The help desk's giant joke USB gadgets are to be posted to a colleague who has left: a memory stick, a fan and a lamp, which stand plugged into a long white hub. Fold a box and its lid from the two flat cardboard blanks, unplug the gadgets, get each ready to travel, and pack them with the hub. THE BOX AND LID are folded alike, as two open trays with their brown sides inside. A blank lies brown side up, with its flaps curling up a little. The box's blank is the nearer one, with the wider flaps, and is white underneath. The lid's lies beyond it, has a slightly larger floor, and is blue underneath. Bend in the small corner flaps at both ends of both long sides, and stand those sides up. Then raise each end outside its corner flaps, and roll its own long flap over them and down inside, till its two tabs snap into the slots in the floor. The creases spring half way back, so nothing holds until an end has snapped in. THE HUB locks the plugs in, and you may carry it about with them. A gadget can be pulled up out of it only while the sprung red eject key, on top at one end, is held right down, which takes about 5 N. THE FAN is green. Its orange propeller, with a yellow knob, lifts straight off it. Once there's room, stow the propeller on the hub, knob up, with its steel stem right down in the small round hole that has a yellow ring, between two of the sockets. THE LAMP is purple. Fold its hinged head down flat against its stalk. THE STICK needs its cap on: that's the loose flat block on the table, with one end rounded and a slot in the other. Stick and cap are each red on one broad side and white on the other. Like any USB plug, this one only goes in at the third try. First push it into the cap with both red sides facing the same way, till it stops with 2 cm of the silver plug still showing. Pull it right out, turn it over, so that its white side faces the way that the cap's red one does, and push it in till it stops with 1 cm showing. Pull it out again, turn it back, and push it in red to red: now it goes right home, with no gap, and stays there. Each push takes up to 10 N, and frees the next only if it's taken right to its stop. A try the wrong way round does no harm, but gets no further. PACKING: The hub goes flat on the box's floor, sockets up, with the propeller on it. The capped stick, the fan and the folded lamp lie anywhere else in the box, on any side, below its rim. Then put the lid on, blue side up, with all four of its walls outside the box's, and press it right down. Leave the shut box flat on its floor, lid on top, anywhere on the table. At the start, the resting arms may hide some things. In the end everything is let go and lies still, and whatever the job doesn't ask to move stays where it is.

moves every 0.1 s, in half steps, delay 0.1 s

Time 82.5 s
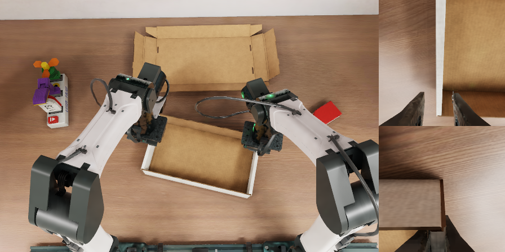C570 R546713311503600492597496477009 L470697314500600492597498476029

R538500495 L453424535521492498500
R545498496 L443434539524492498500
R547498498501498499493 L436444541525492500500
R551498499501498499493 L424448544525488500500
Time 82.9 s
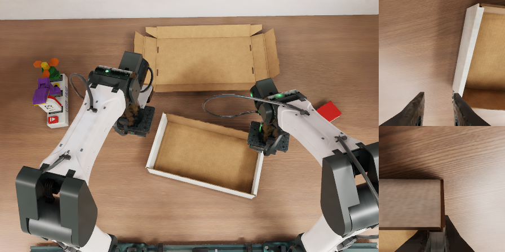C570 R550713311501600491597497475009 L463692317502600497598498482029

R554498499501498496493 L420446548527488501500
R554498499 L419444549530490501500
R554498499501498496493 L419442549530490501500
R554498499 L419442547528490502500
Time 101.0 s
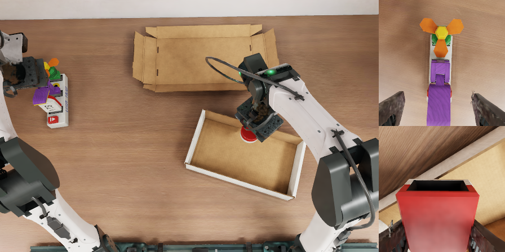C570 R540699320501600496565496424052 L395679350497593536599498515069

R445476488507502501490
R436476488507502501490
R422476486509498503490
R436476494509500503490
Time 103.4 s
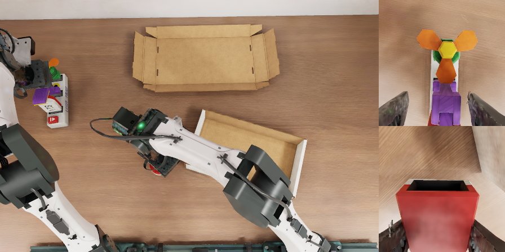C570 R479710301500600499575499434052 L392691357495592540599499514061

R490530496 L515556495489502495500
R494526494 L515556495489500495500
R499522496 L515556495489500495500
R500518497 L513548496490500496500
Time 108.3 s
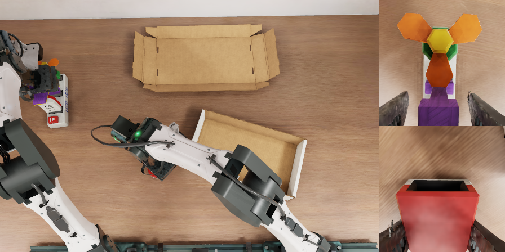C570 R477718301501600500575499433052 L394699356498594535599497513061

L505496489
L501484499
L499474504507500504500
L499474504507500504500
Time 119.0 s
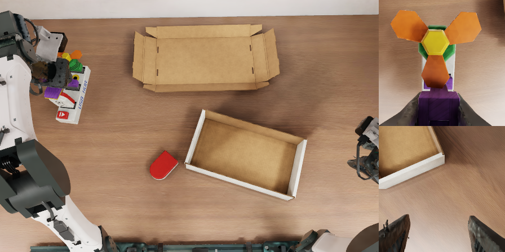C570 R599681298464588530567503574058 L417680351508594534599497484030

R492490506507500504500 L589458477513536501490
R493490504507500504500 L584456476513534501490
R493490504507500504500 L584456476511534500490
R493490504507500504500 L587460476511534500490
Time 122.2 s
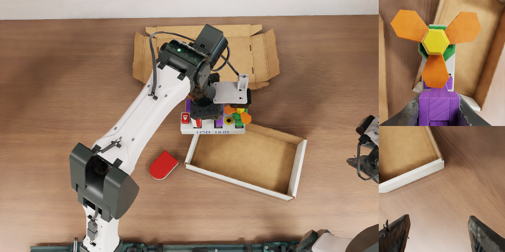C570 R598679298462587533567501574058 L518676323535593495492497400030

L554486491503522489490
L545486491503520489490
L541484492501516490490
L541484495503516491490
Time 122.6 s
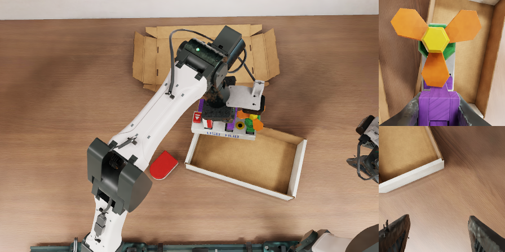C570 R598679298462587533567501574058 L525676321535593491481498402030

L541488492501516490490
L537488491501514490490
L532488492500512492490
L532486492500510492490
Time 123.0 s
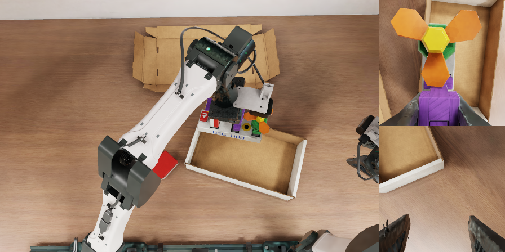C570 R598679298462587533567501574058 L528677320534593489474498403030

L532486492501510490490
L530488492500510489490
L523486494498506490490
L518486495498504490490
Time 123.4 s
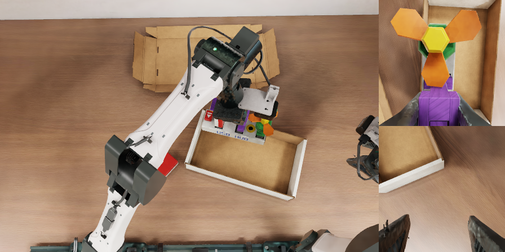C570 R598679298462587533567501574058 L531677319534593488470498405030

L515486495500502492490
L515486495500502492490
L515486495500502492490
L515486495500502492490
L514486497500502492490
L514486497500502492490
L514488497498502493490
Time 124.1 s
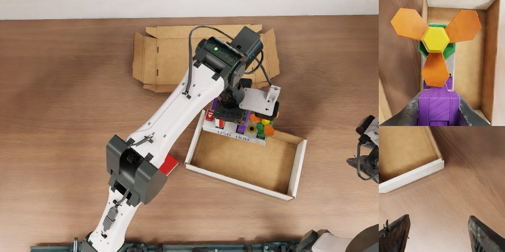C570 R598679298462587533567501574058 L531677319534593488470499405030

L511490497498502493490
L511490497498502493490
L510492496498500493490
L510492496498500493490
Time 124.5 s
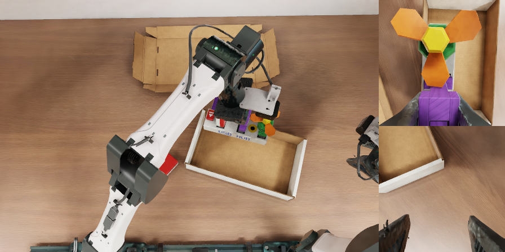C570 R598679298462587533567501574058 L532676319535593488469499405030

L523510494497500494490
L535526489497500494490
L542542485497500494490
L541556478493498499490
L532556475490498502490
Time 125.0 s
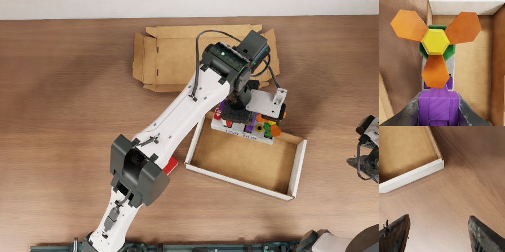C570 R598679298462587533567501574058 L537680320537592489467502406030

L528552483492496500490
L518558490492496503490
L508562491489496506490
L501556490490496507490
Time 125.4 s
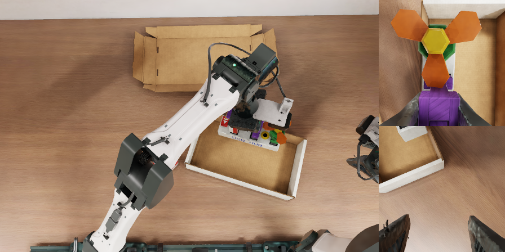C570 R598679298462587533567501574058 L541689318536592487466500406030

L501548493493496504490
L501538493494496503490
L498534493494496503490
L498532493494496503490
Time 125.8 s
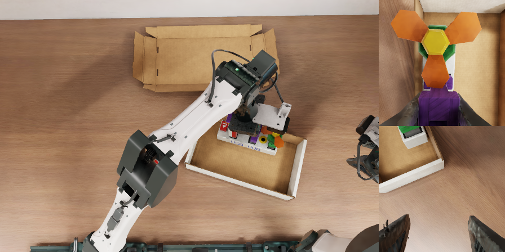C570 R598679298462587533567501574058 L542693317535593486466499406030

L497532494494496503490
L497532494496496501490
L496534493496496501490
L494530492494496503490
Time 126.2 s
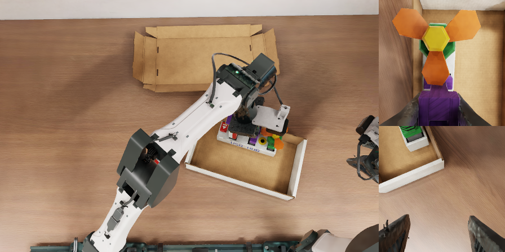C570 R598679298462587533567501574058 L542697318535593486466499406030

L494520492494496503490
L494520492494496503490
L493520493494496503490
L493520493494496503490
L494520492494496503490
L493520493494496503490
L493520493494496503490
L493520493494496503490
L494520492494496503490
L493520493494496503490
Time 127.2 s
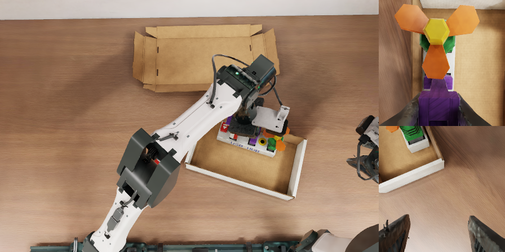C570 R598679298462586533567501574058 L542697318535593486466499406030

L491518492494498503490
L491518492496498504490
L493518490494498503490
L491518492494498503490
L491518492494498503490
L491518492494498503490
L493518490494498503490
L493518490494498503490
L493518493496498504490
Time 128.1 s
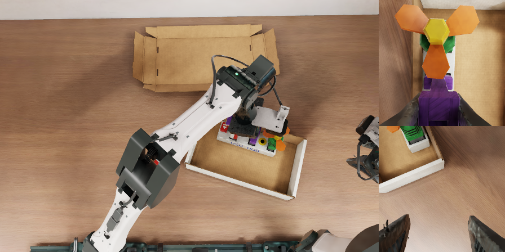C570 R598679298462586533567501574058 L542697318536592487467499406030

L493518493496498504490
L493518493494498503490
L493518493496498504490
L493518493496498504490
L493518493494498506490
L493518493494498506490
L494498494496498504490
L496478496496498504490
L492476500
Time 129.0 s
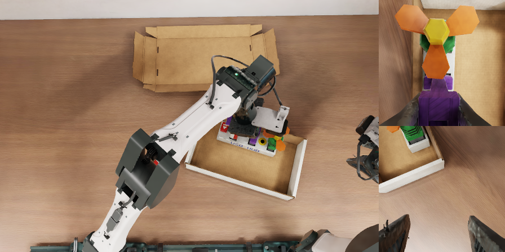C570 R598679298462586533567501574058 L541697316534593485467497406030

L492474509
L499484516504498496490
L503490511504498496490
L503496511
L502502513
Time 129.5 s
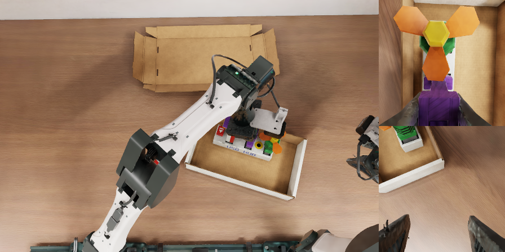C570 R598679298462586533567501574058 L540697315532593483467495406030

L499506507
L497510506
L496510504
L496510504
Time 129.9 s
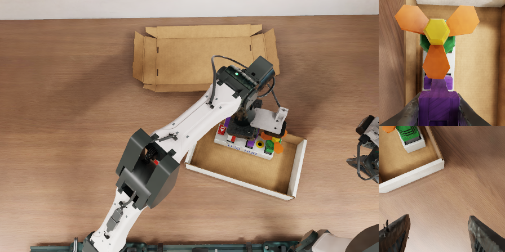C570 R598679298462586533567501574058 L540697316533593485467496406030

L496510504
L496510504
L496510504
L496510504
L496510504
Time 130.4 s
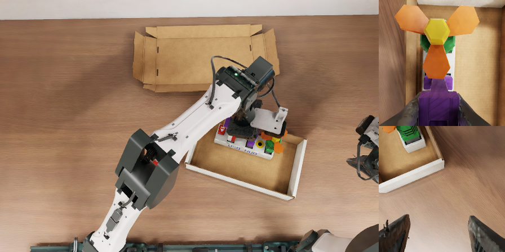C570 R598679298462586533567501574058 L540698316534593485468496405030

L496510504
L496510504
L496510504
L496510504499500501536
L496510504499500501536
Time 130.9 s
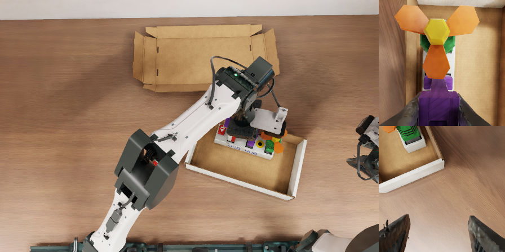C570 R598679298462586533567501574058 L541697316534593485468497405033

L494510503499500501528
L490510502
L489512500
L489510500
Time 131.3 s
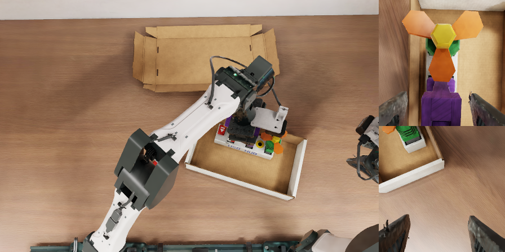C570 R598679298462586533567501574058 L542697317536592485467498405064

L477464503497500503500
L468416508496502501500
L462396519497494497500
L468402533501486493500
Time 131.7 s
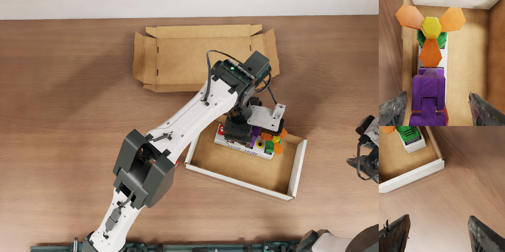C570 R598679298462586533567501574058 L538687317537592483468495405064

L445446528487466504492
L433464529482450510492
L426480531478436512490
L420482528476430513494
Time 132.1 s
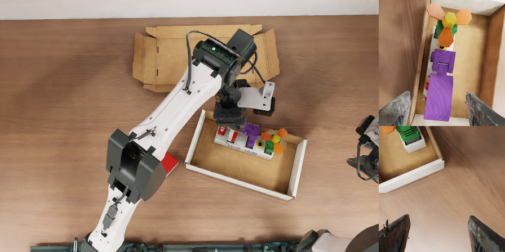C570 R598679298462586533567501574058 L530682322537591483483488402056

R462502513504490510500 L422484517473428516490
R424504527512480520500 L428488514472428517493
R395504537516474527500 L438500510468428516490
R385498544520472531500 L444510507466428515493
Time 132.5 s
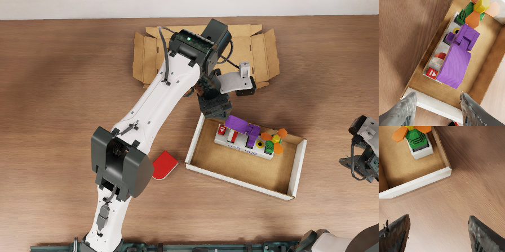C570 R591681299455584531563505578058 L519681327538591485518477404044

R383494549522474532500 L455518504462430505486
R382494547522476535500 L467522499459432496489
R381494546520476536500 L482528496457434489486
R379492542519476538500 L491534492456436485490
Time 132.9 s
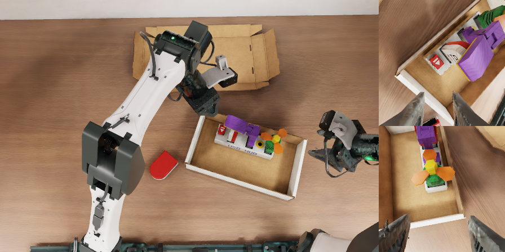C570 R573682306438573531548503588058 L513687329543589482548461422027

R378492540516476538500 L500536489453436482486
R378494537512476539500 L505534486450436482490
R416496524503486531500 L505532486450436482485
R455498509495494523500 L508530486447436483489
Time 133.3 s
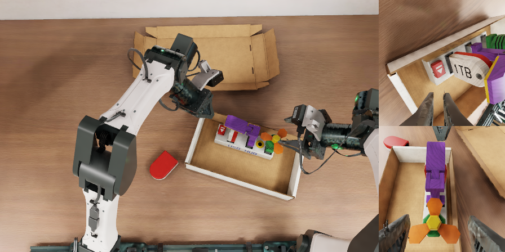C570 R553682313423557528532497595058 L514697329559578481565440453000

R483498503492500514500 L503512486460454489500
R489500503494500509500 L500496486470472496500
R490502504494500506500 L498484493486486500500
R492502503496500504500 L497484497494492500500
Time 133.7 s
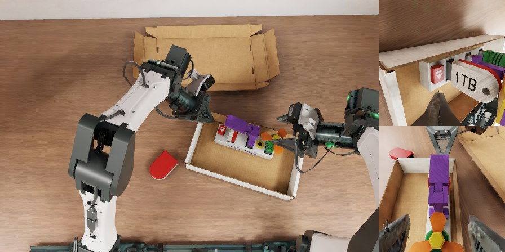C570 R552681313420554528532499595058 L515701328566572480568431474000

R492502503 L494486497496494501500
R492502503 L494488497497494503500
R492504503 L493490499
R493502504 L493490499
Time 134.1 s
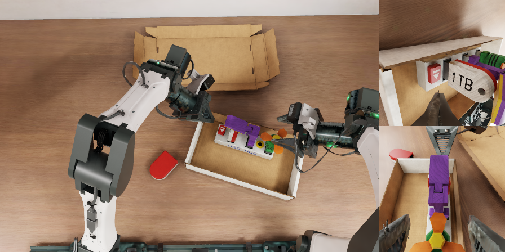C570 R552681313420554528533500594058 L515700328567571480568430477000

R492504503 L493490499
R493502504 L493490499
R492502503 L493490499
R492504503 L493492499
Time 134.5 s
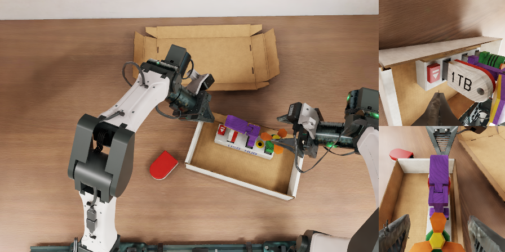C570 R552681313420554528533500594058 L515699328567571481568430477000

R492504503 L493498499
R492504503 L493504499
R492502503 L496504499
R492504503 L497504500
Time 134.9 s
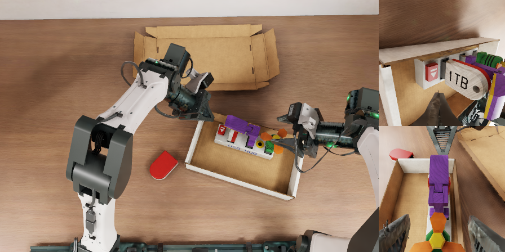C570 R552681313420554527533500595058 L515698328567571481568430478000

R494504503 L497504500
R496504504 L497504500
R494504503 L497504500
R494504503 L497504500
R497504503 L497504500
R497504503
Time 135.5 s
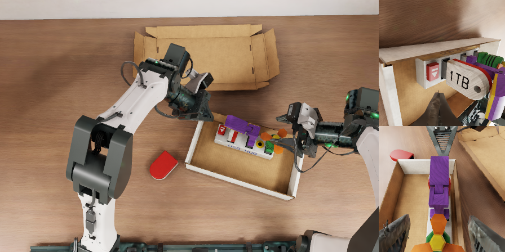C570 R552681314420554527533501595058 L514698328567572481569431478000

R497504503
R497504503
R497504503
R497504503 L518518487
R497502503 L535530478500502500500
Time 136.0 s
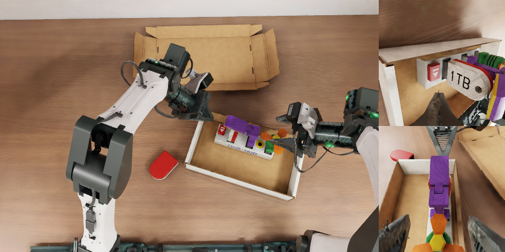C570 R551681314420553527533501595058 L514699328567572482569431478000

L536530477
L538530475
L531530482
L527532487
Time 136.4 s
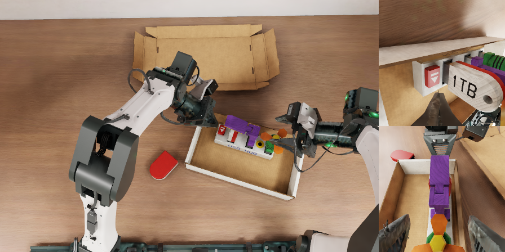C570 R551682314420553527532502595058 L518704325567572482569431478000

L524530487
L520526488
L515522490
L513518493
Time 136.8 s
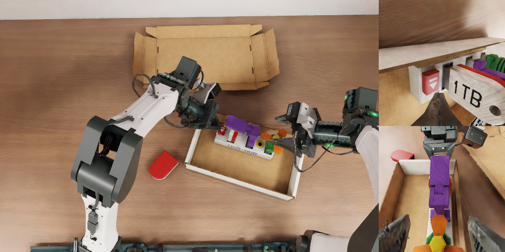C570 R551682314419553526532502595058 L520706324567572482569431478000

L511524494
L511530494
L510532493
L508538491
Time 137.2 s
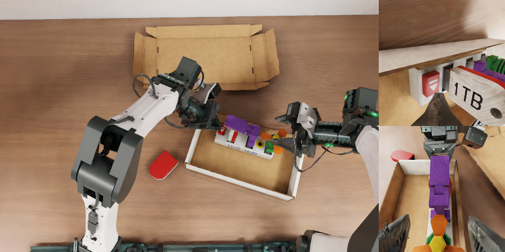C570 R551682314419553526532502595058 L520706325567572483569431478000

L510540490
L510542490496504501500
L510540490494504503500
L510538490494504503500
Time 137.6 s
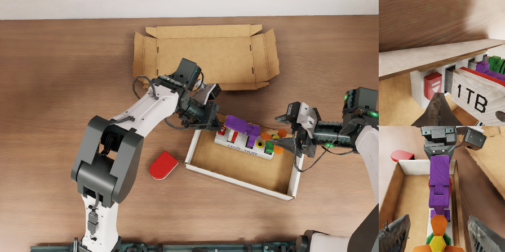C570 R551682314419553526532502595058 L520707325567572484568431477000

L510536490494504503500
L510534490494504503500
L510532490494504503500
L508532491494504503500
L510532490494504503500
L510532490494504503500
L510532490494504503500
L510532490494504503500
L510532490494504503500
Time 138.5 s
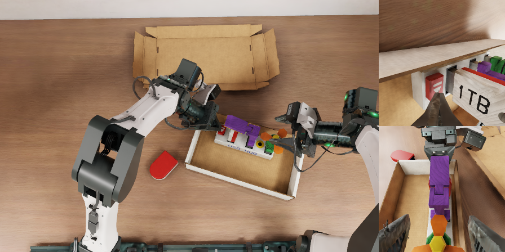C570 R551682314419553526532502595058 L521708324567572483569431477000

L507526493
L506516497
L504518499
L504518499
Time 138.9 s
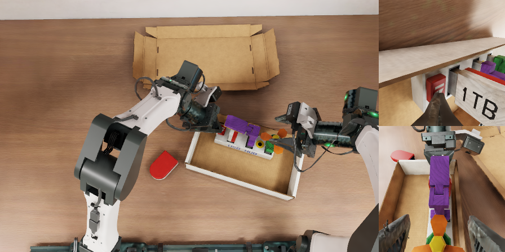C570 R551682314419553526532502595058 L521709324567572482568430478000

L504516499
L504518499
L504518499
L504518499
L504518499
L504518499
L499526496497500506500
L496536493497500509500
L493546490495500511500
L487556487493500516500
L484562485492500517500
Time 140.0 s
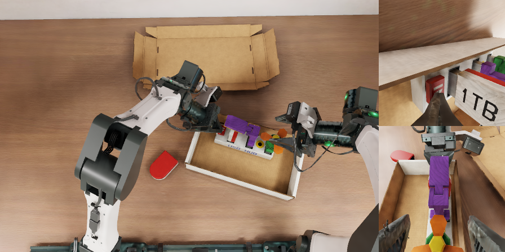C570 R551682314419553527532502595058 L521710324567572482568430478000

L483562483490498519500
L478566482490498519500
L478566482490498519500
L477570481490498521500
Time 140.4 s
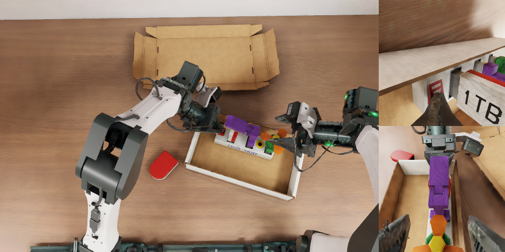C570 R551682314419553527532502595058 L521710324567572482568430478000

L474576478488498524500
L473580476486498526500
L471584475488498527500
L471582478489498526500
L471582478488498527500
L471584475488498527500
L471582478488498527500
L470582476488498527500
L471582478488498527500
L471582478489498526500
L471582478489498526500
L470582476488498527500
R490512502 L470582476488498527500
R479522505 L470582476488498527500
R470534499 L471582478488498527500
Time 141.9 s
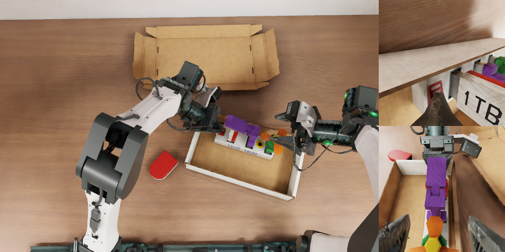C570 R550681317420552529531496595058 L522710324567572481568430478000

R467546485486500503500 L471582478489498526500
R478540482484502502500 L471582478489498526500
R483540483484502502495 L470582476488498527500
R483540486487504502495 L470582476488498527500
